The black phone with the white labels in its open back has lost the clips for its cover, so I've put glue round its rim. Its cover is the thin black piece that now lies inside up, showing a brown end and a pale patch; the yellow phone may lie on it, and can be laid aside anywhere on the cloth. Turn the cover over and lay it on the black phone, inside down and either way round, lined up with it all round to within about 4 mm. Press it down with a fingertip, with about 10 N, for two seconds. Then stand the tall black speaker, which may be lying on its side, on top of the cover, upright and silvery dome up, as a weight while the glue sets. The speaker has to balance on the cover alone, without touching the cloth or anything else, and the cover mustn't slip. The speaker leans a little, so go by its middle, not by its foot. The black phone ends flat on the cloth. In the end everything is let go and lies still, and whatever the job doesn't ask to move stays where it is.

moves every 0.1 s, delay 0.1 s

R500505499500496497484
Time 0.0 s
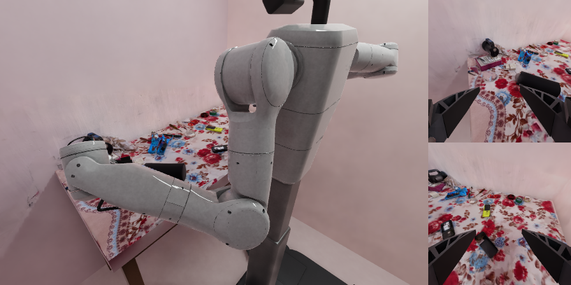C531 R553601523425559529537501593089e651532451 L413598373466558574590498543090e510587320

R499511497500492494484
R499519496500485490492
R499525494500480486500
R499528495501478485500
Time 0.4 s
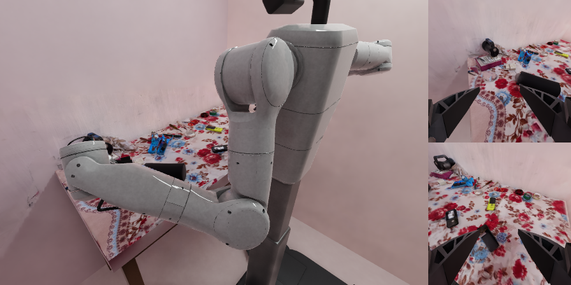C531 R553607521428567516521498598074e648530458 L413598373466558574590498543090e510587320

R498529494501477485500
R499530494501478484500
R499529493500478484500
R498526494500480486500
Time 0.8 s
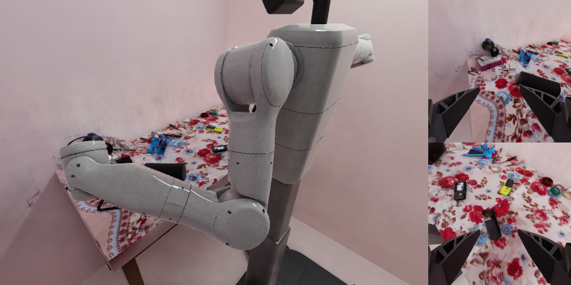C531 R553619518443582496487496599074e638527472 L413598373466558574590498543090e510587320

R498523496501482487500
R499517496500487491500
R499511497500491494500
R502506499500496497500
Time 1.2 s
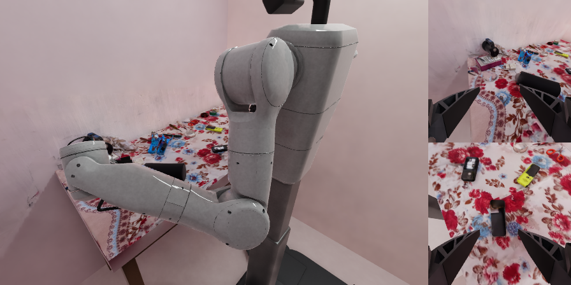C531 R552627516459590485465499593074e628525481 L413598373466558574590498543090e510587320

R500502499
hold
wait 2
R498513500
R496524500
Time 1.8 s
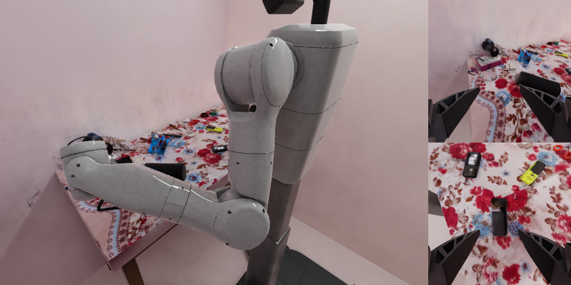C531 R552629516460590484463500593074e625525483 L413598373466558574590498543090e510587320

R497530498
R497530498
R499521498
R500512499
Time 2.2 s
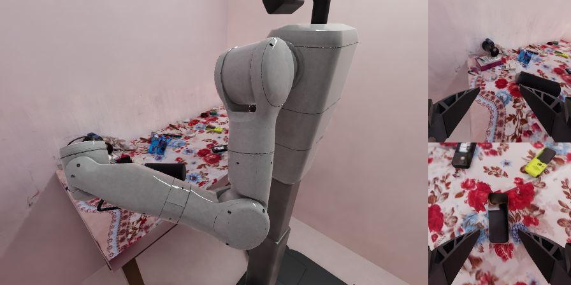C531 R550640516460590484463500593074e618527487 L413598373466558574590498543090e510587320

R499506500
R499505500
R499503500
hold
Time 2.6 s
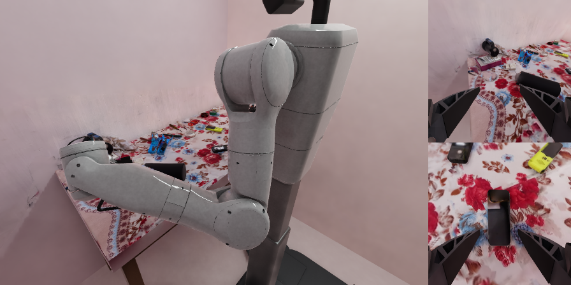C531 R550643516460590484463500593074e616527488 L413598373466558574590498543090e510587320

hold
hold
R500501500500500500460 L507498506498505500478
R500501500500500500460 L514497513496510500478
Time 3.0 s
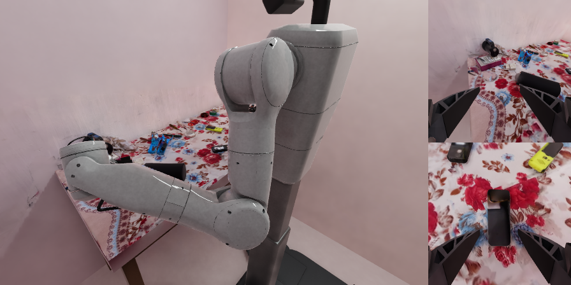C531 R550643516461590484462500593067e616528488 L414598373467559574591498542085e509587319

R500501500500500500460 L526494523492517501489
R500501500500500500460 L535492530490523501500e479477463
R500501500500500500460 L538491533489526501500e469470460
R500500500500500500460 L539495531486527500500
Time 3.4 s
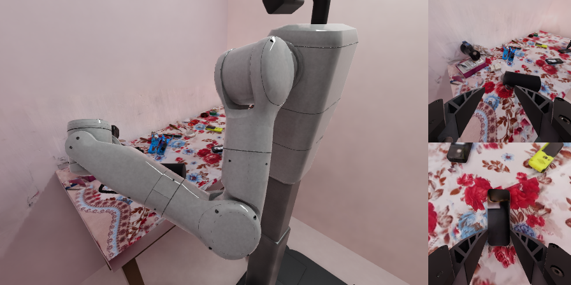C531 R550643516460590484462500593042e616527488 L425595384486566574599502517069e502581312

R500489500 L540492533488527500500
R500478499 L538488535489527502500
R487469487492503501490 L538488536491524499500e446463495
R477465474484506501490 L538488536492521496500e446462504
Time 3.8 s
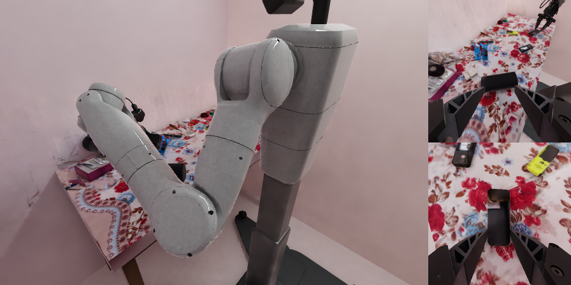C531 R550638514461590482463503593042e618526487 L443592399514577562598500478069e486571306

R470468467480507502490 L527495525498505489500
R468473462477508502490 L517496520505490482500
R468475460476508501490 L517499518508485478500
R468476462477508501490 L518500517508485477500e523519503
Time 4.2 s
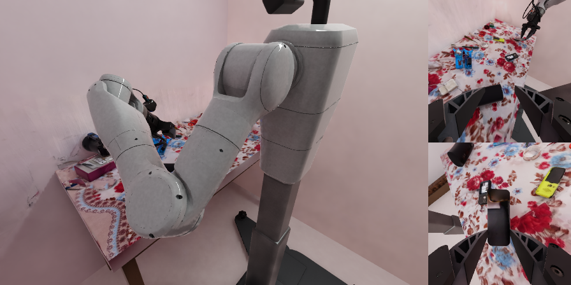C531 R538625499456580459475532591042e616525488 L454590410530572563595481476069e478568308

R469477462477508501490 L519501517508485476500e523513497
R469476461476508501490 L518503515507485477500
R469476460476507501490 L519503515507485477500
R469476459476507501490 L520505513505485476500
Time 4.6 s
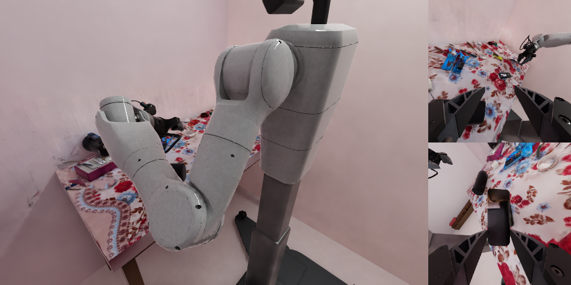C531 R525615483448561440485562577042e611527490 L460588418535551579587452492069e487573307

R469476459476507500490 L521505513506486476500e530510495
R470477459476508500490 L521503515507486477500
R469476458476508501490 L521503516507486476500
R470476458476507501490 L520500516508485476500e549518511
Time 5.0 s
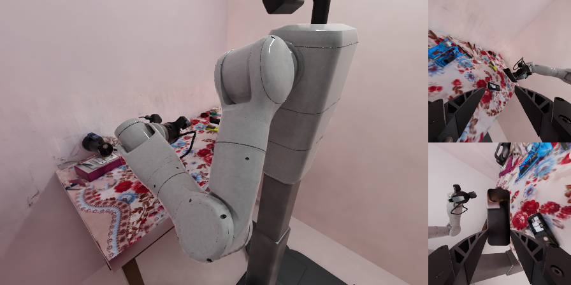C531 R511604467439537430494586551042e606529492 L468589424531531590567426503069e500577306

R470476458476507501490 L519501516507485477500
R471476458476507501490 L520501516507485476500
R474479462479506501490 L520499517508485476500e550503510
R477481467482505501490 L519499516508485476500e543495503
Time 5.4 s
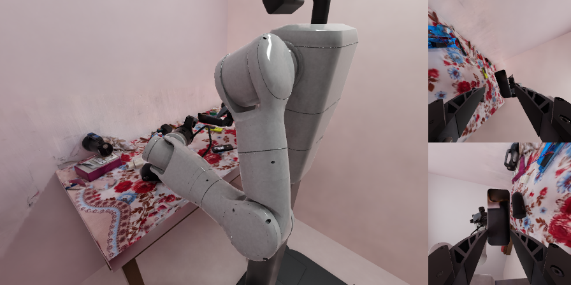C531 R499595451430511430497598519042e601534493 L475589431516512598537407506069e521583312

R484486476487504501490 L519503513506488479500
R490490482491502500490 L517502512506488481500
R495494491496501500490 L512500509505491486500e521493499
R498497496 L509500506503495490500e507494494
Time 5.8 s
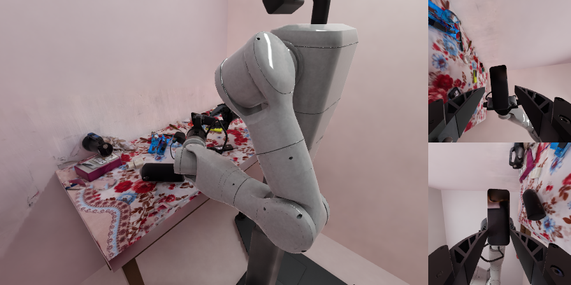C531 R493590442426499433497600502042e597537493 L480589437499500600509400500069e536582315

L506502502500499496500
L502501500
hold
hold
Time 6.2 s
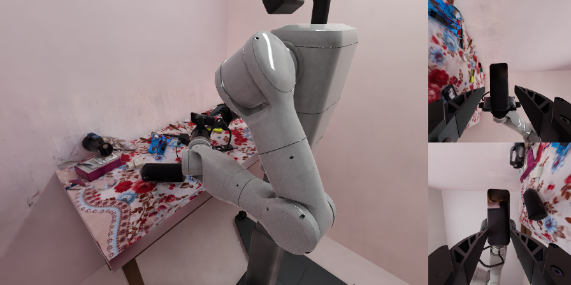C531 R492590442426499433497600502042e597537493 L482589438496499600503400499069e538580314

hold
L503500507
L505500514
L505498516
L504498515501501499500
L503499511e493504504
